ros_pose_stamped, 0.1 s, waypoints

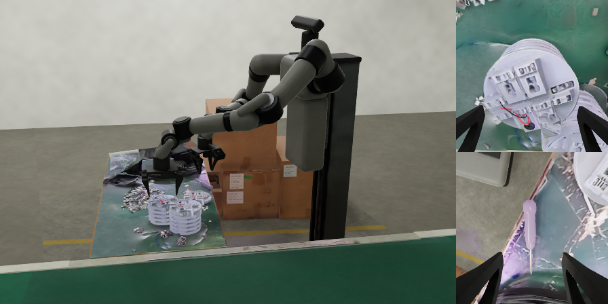R 339 -139 75, 0 -1 -100, 96 27 0, 55. L 559 77 103, 1 1 -100, -98 18 -1, 88. Camera 920 1698 850, -32 -88 -34, -94 35 0
right_pose: {position: {x: 0.3390, y: -0.1388, z: 0.0754}, orientation: {x: 0.604, y: 0.797, z: -0.005, w: 0.003}}
right_gripper: {position: 0.0546}
left_pose: {position: {x: 0.5594, y: 0.0765, z: 0.1028}, orientation: {x: -0.641, y: 0.767, z: -0.001, w: 0.005}}
left_gripper: {position: 0.0882}

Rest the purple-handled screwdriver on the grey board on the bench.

right_pose: {position: {x: 0.3344, y: -0.1349, z: 0.0572}, orientation: {x: 0.601, y: 0.799, z: -0.004, w: 0.003}}
right_gripper: {position: 0.0353}
left_pose: {position: {x: 0.5592, y: 0.0766, z: 0.1026}, orientation: {x: -0.641, y: 0.768, z: -0.002, w: 0.004}}
left_gripper: {position: 0.0900}
